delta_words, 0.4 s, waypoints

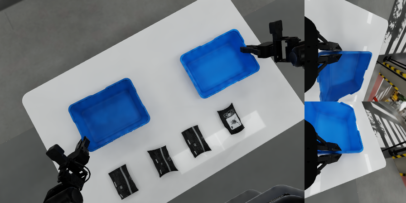R 445 1117 432, -52 79 34, 83 36 43, 11. L -308 1099 -8, 0 78 63, 82 -35 44, 11. Camera 1167, 0 99 15, 100 0 0

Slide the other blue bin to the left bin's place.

R left 6 up 7 away 8 tipaway 1 tipleft 1 close 11 L left 5 near 40 tipaway 0 close 11
